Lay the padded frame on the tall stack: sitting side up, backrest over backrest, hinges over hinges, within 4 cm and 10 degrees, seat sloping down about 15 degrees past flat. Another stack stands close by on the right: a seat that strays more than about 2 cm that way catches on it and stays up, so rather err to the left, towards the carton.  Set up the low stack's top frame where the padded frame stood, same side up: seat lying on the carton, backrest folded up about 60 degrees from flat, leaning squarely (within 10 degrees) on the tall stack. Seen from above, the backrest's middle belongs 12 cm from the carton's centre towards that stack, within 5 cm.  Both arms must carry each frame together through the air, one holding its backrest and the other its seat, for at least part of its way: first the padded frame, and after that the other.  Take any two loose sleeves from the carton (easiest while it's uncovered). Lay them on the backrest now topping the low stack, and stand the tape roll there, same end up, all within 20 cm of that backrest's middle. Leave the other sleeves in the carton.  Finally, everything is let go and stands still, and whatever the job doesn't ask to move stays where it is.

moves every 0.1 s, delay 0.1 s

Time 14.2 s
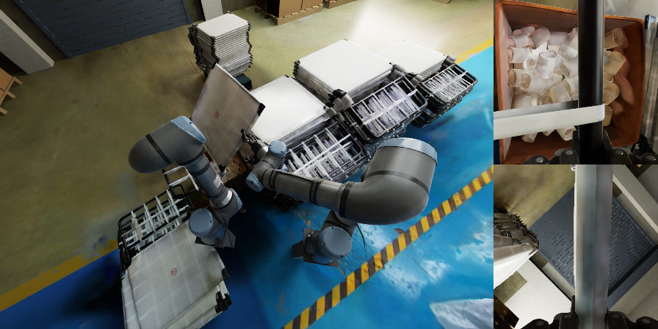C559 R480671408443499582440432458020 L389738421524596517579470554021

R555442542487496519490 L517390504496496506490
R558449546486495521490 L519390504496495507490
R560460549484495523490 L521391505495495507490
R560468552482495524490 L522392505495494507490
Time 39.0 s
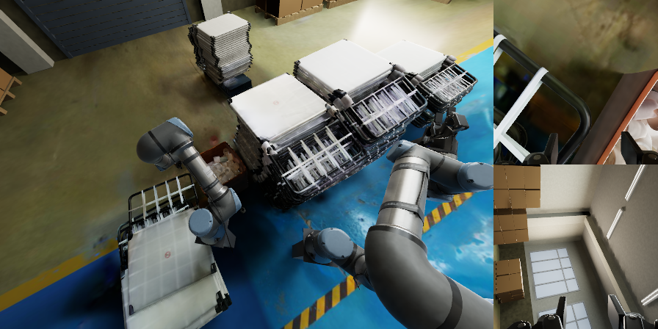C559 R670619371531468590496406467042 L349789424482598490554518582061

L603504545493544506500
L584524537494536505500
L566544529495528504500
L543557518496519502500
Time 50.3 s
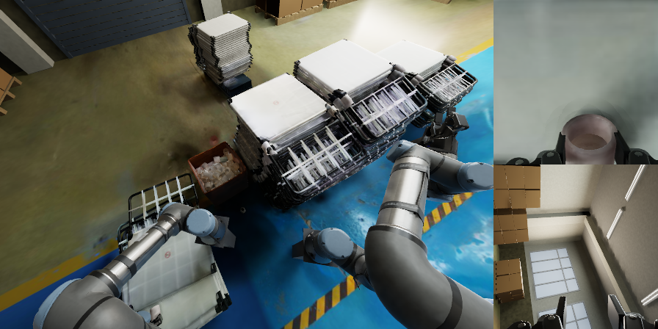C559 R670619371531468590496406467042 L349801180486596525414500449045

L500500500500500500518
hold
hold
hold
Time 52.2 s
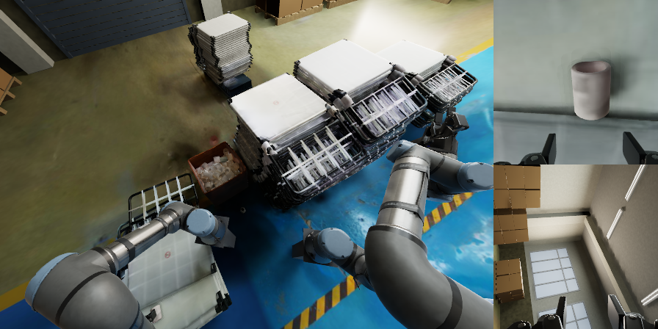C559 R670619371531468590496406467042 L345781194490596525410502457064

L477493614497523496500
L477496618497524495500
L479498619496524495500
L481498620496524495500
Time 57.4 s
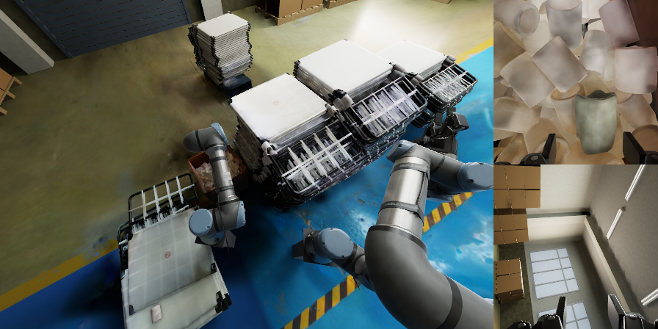C559 R670619371531468590496406467042 L414819465500597476470523593064

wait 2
L500507499
L500516499
L500525499
L500532499
L500535499
L500535499
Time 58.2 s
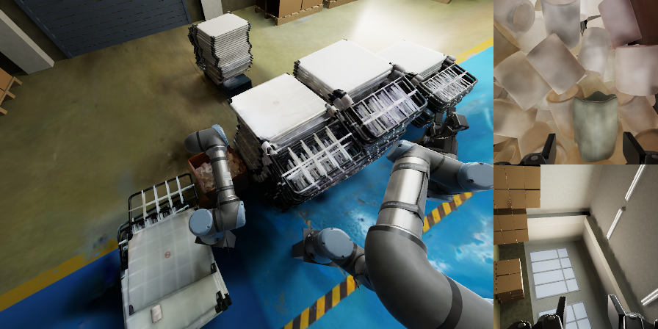C559 R670619371531468590496406467042 L414824464500597476470523593064

L499532500
L499529500
L499524500
L499520500
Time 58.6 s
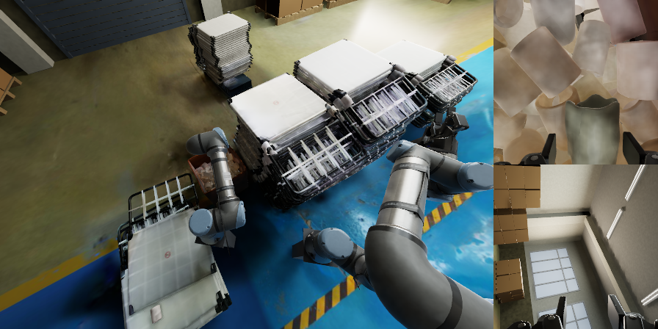C559 R670619371531468590496406467042 L414833464500597476470523593064

L500514500
L500509500
L500505500
L500502500
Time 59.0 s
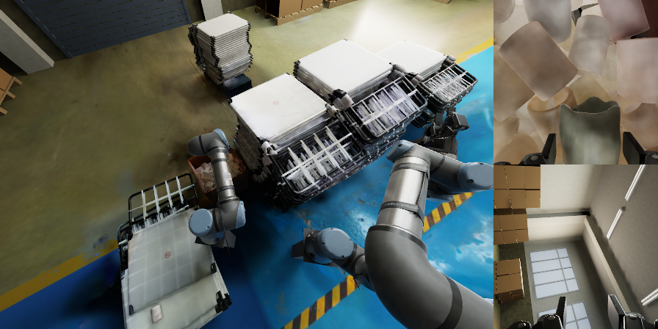C559 R670619371531468590496406467042 L414836464500597476470523593064

hold
hold
hold
hold
L499499500500500500460
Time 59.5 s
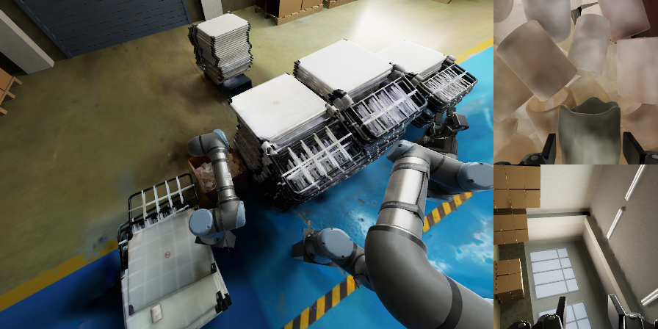C559 R670619371531468590496406467042 L414837464500597476470523593064

L500499500500500500460
L500499500500500500460
hold
L500499500500500500460
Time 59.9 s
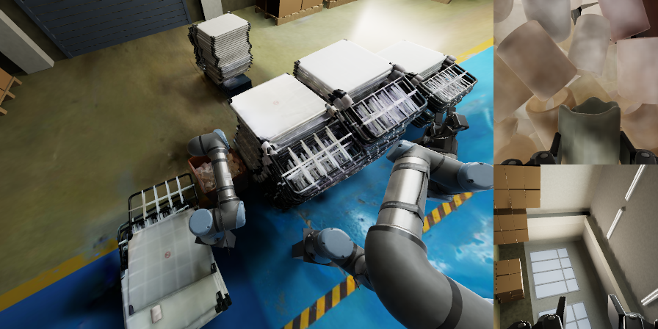C559 R670619371531468590496406467042 L414837464500597476470523593045

L500499500500500500460
L500499500500500500460
L500499500500500500460
hold
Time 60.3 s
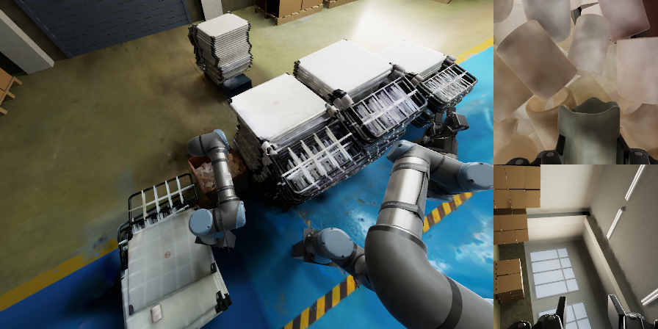C559 R670619371531468590496406467042 L414836464500597476470523593045

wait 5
L500492500
L500485500
L500471500
L499459500
L499443501
L499431500
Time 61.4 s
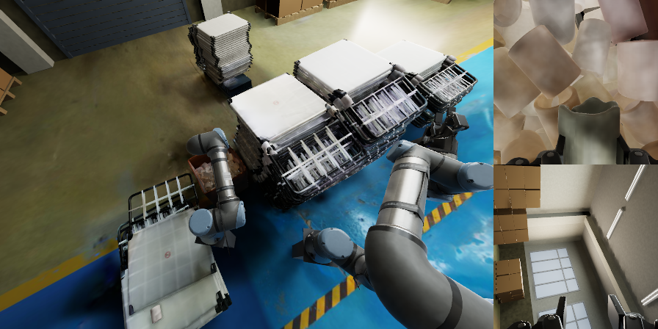C559 R670619371531468590496406467042 L414830464500597476470523593045

L499415500
L499403500
L495394493
L491389485500498500490
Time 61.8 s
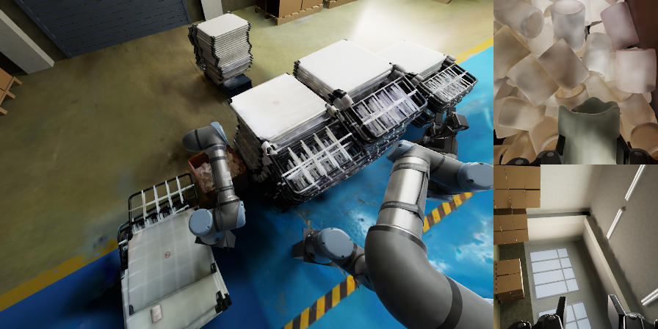C559 R670619371531468590496406467042 L414809464500597476470523593045

L479398465501495500490
L468409446501492500490
L457434427502488500490
L449455413502486500490
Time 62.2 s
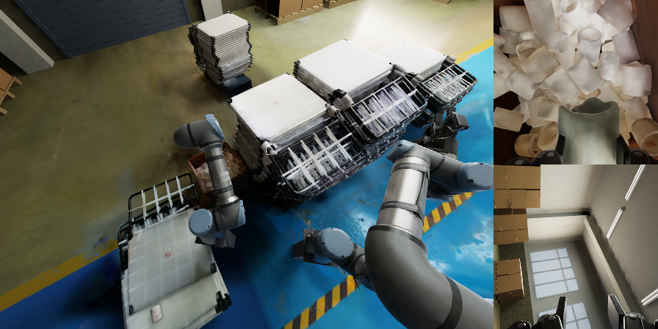C559 R670619371531468590496406467042 L409786455501597477465522591045

L444474404502484500490
L442486399502484501490
L440493396502484501490
L440496395502484501490
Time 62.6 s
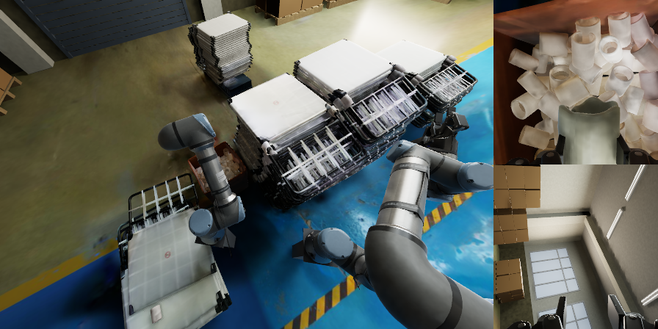C559 R670619371531468590496406467042 L395780432504598478454521586045

L439497395502484501490
L439498395502483501490
L440498394503483501490
L440499394503483501490
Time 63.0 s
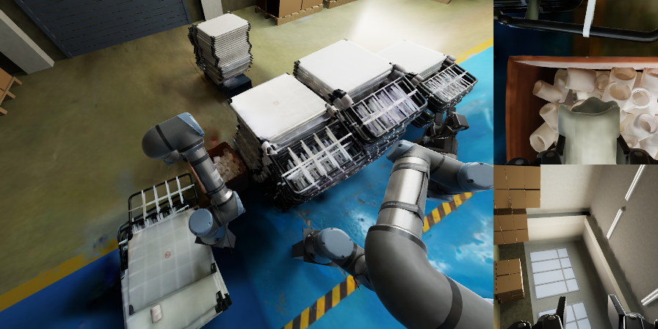C559 R670619371531468590496406467042 L382779410506598480444519580045

L442499393503483501490
L444499392502482501490
L447499391502482501490
L449498390502482501490
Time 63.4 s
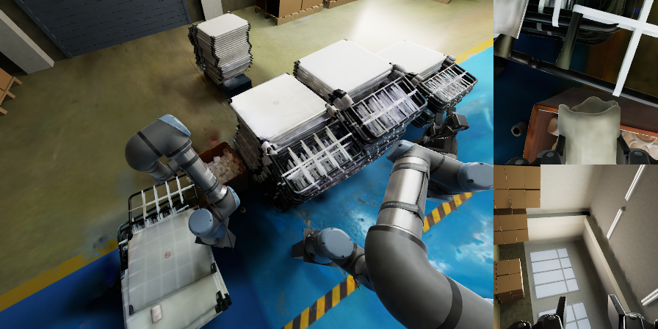C559 R670619371531468590496406467042 L366779381508598484431517570045

L452499388502481502490
L454499387502481502490
L457499386502480502490
L459499385501480502490
